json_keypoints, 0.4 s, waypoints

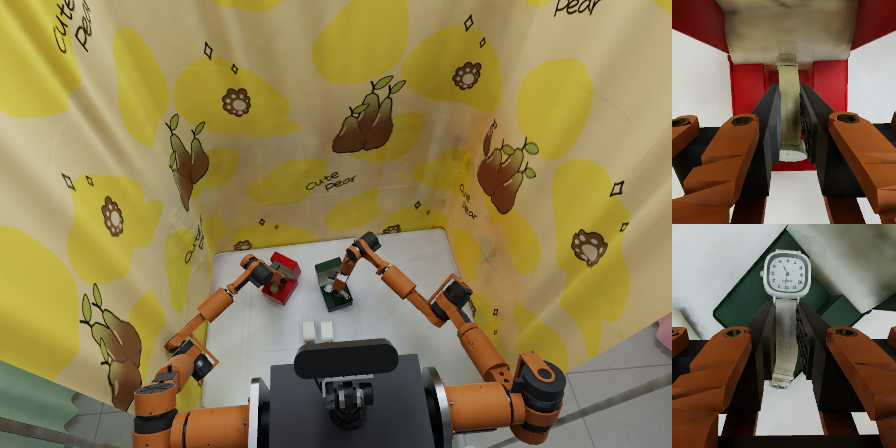R 528 -4 72, 10 18 -98, 86 -50 -1, 13. L 594 210 66, 26 -17 -95, -54 -84 0, 12. Camera -137 13 1481, 57 -2 -82, -8 -100 -3
{"right": {"points": [516.2, -26.0, 189.3, 513.3, 4.1, 72.0, 542.0, -12.6, 71.7]}, "left": {"points": [562.4, 230.7, 180.3, 585.1, 196.7, 66.3, 602.5, 223.6, 66.3]}}

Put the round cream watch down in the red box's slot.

{"right": {"points": [516.1, -26.0, 190.4, 515.6, 2.9, 73.2, 539.6, -11.1, 72.9]}, "left": {"points": [563.0, 229.6, 169.4, 587.2, 197.8, 55.4, 602.0, 220.7, 55.4]}}
